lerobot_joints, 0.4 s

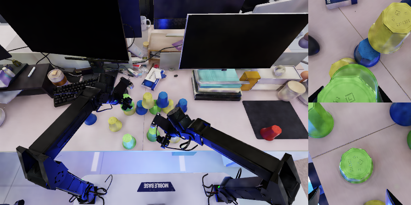R joints 42 85 59 -28 -11 -19, 260 -25 116, 26 52 -81, 90 -45 1, 70. L joints -17 95 84 -44 9 18, 406 149 177, 45 -34 -82, -61 -79 -1, 54. Camera -1 8 805, 53 0 -85, -1 -100 0
{"right_j1.pos": 42.1, "right_j2.pos": 84.9, "right_j3.pos": 58.9, "right_j4.pos": -28.5, "right_j5.pos": -11.2, "right_j6.pos": -18.7, "right_grip.pos": 80, "left_j1.pos": -17.0, "left_j2.pos": 95.0, "left_j3.pos": 84.4, "left_j4.pos": -43.9, "left_j5.pos": 9.2, "left_j6.pos": 17.8, "left_grip.pos": 62}

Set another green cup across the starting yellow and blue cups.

{"right_j1.pos": 42.7, "right_j2.pos": 88.4, "right_j3.pos": 58.3, "right_j4.pos": -24.7, "right_j5.pos": -11.0, "right_j6.pos": -18.0, "right_grip.pos": 99, "left_j1.pos": -18.3, "left_j2.pos": 99.7, "left_j3.pos": 88.9, "left_j4.pos": -43.3, "left_j5.pos": 8.5, "left_j6.pos": 16.8, "left_grip.pos": 45}
